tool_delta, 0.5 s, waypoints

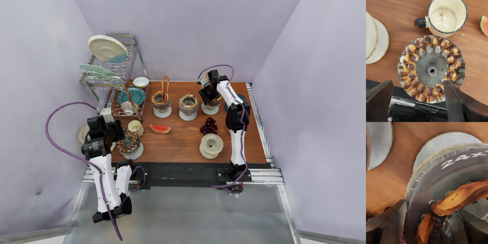R 179 850 664, -26 92 28, 75 1 66, 47. L -339 707 339, -18 70 69, 97 0 25, 57. Camera 961, 1 86 50, 100 -1 0

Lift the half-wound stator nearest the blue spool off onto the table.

R512503489497505498453 L500500500500500500501
